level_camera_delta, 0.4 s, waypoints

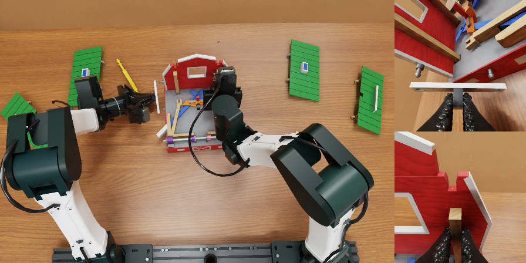R 57 652 404, -8 19 98, 100 1 8, 10. L -145 728 381, 83 33 44, 4 77 -64, 9. Camera 789, 0 94 35, 100 0 0

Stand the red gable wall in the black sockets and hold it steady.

R500500500500500500490 L500496501501500500491
